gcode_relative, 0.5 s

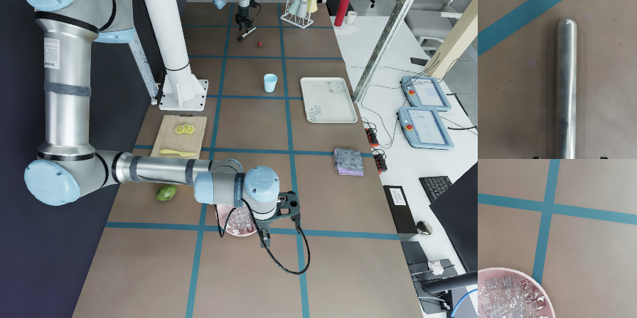R 436 -857 212, 6 1 -100, 13 -99 -1, 87. L 327 634 58, 0 0 -100, 81 -58 0, 59. Camera 386 -1120 991, -4 56 -83, 100 5 -2

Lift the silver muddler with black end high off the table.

T2 G91 G1 X0.0 Y-0.2 Z-16.5 A0.0 B0.0 C0.4 S19.4
